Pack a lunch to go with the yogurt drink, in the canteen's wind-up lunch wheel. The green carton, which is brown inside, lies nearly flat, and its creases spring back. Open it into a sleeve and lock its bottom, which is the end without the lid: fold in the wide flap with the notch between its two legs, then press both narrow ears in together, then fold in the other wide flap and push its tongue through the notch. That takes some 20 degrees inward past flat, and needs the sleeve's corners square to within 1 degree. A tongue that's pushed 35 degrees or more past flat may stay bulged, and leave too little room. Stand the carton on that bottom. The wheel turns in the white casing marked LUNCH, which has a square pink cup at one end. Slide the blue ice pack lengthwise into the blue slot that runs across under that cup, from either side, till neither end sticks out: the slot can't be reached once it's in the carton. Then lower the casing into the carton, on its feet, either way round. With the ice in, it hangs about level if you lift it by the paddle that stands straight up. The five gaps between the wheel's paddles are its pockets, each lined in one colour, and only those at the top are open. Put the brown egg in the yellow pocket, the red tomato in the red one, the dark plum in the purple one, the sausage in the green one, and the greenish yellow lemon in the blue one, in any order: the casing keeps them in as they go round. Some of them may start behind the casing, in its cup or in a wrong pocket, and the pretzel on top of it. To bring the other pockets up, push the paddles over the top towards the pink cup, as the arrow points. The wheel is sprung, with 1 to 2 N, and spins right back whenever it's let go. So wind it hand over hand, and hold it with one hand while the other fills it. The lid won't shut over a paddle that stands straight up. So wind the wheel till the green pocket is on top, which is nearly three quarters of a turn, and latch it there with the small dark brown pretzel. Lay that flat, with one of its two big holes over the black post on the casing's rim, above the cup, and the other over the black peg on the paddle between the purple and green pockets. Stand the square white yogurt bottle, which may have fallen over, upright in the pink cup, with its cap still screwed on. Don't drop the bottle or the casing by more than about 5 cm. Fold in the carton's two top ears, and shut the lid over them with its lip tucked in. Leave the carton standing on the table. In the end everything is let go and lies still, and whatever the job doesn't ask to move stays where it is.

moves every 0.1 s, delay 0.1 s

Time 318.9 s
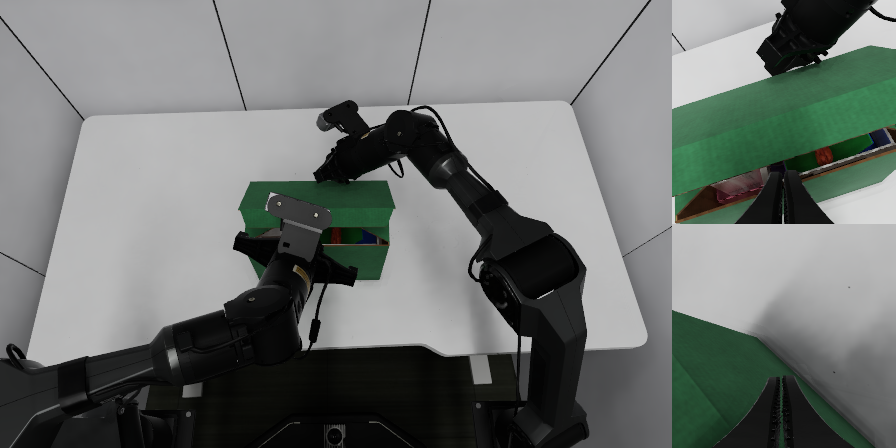C566 R497676352441578519569537562000 L493649311512568573595514472000

R502503499
R502503498
R501503498
R501503498
R501503498
R501503498
R501503498
R501502498
R501502498
R501502498
R501502498
R501502498
R501502499
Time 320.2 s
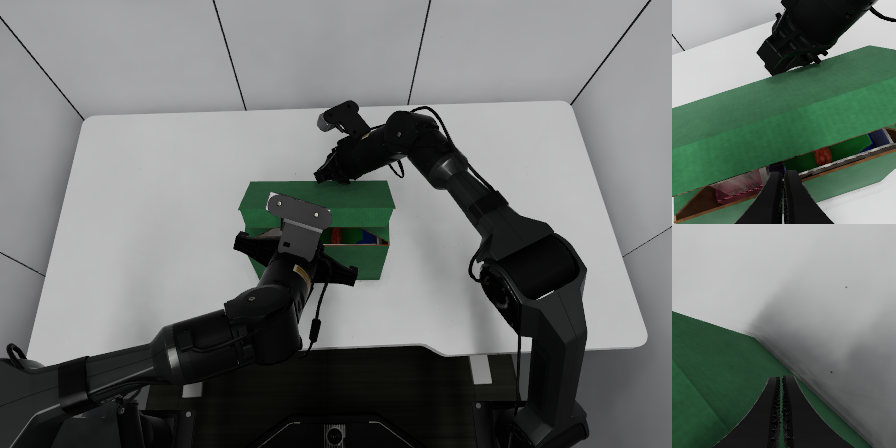C566 R498676352441579519569537562000 L493650310512568573595514472000

hold
L502503509
L504506518
L504506515
L503503508
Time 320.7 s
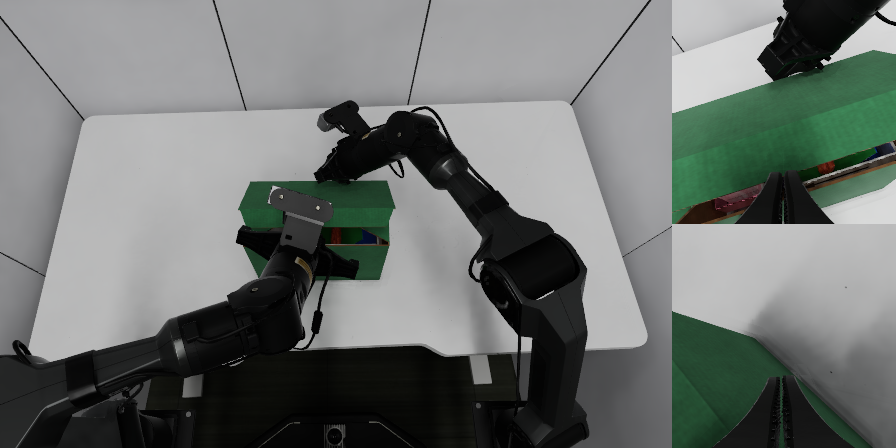C566 R498676352441579519569537562000 L494651315511568573595514472000

R498503494 L499509504
R496505488 L497516504
R495505488 L496520505
R494506487 L495520505
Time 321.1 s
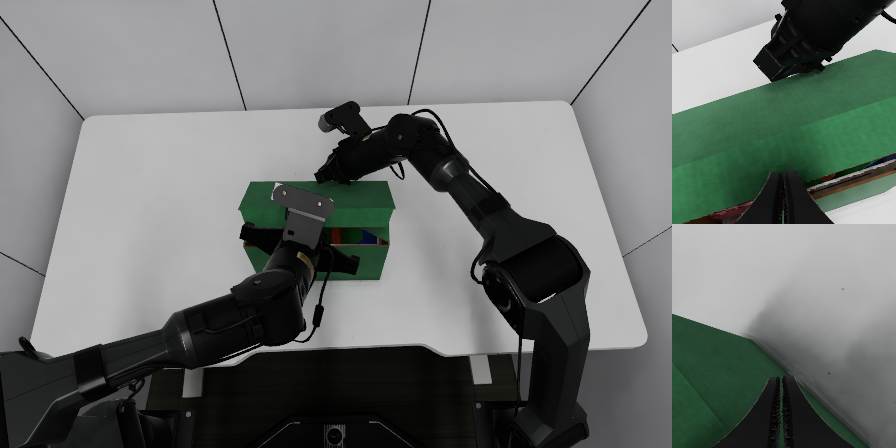C566 R498676352442578522571535561000 L494654316513568572595512471000

R494506486497498500500 L495518505
R494506486497498500500 L495517505
R494507486496497499500 L495514504
R494507486496497499500 L495512503
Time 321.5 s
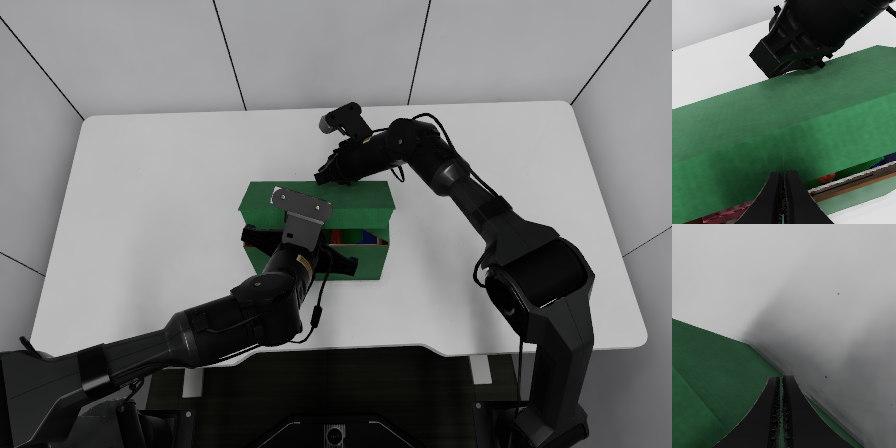C566 R498676353442577525571534561000 L494657316515567573595511471000

R494507486495497499500 L495511503
R494507486495497499500 L495511503
R495505489495497500500 L495510487500500504528
R496504492495497500500 L495510473500502505528
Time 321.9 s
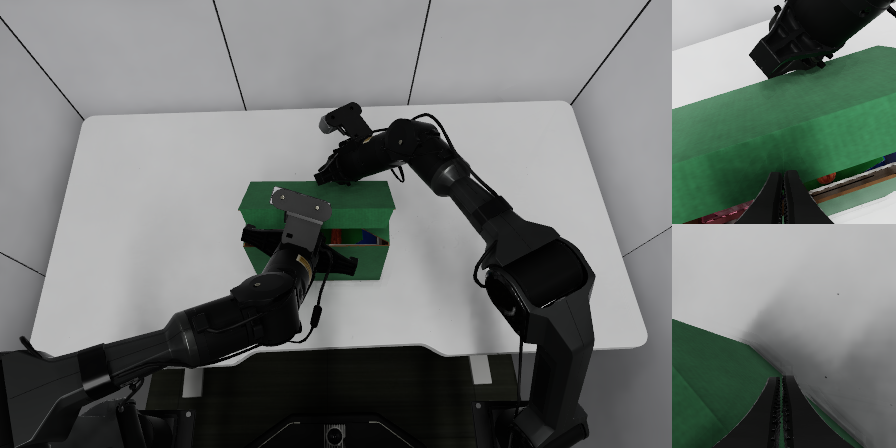C566 R498676353442577525571534561000 L495657316515567573595511470008

R497504492495497499500 L493509475500501506519
R498503496496497499500 L493501487502505509500
R499502499496497500500 L494493499503509512500
R499502499496498500500 L495491503504513516500
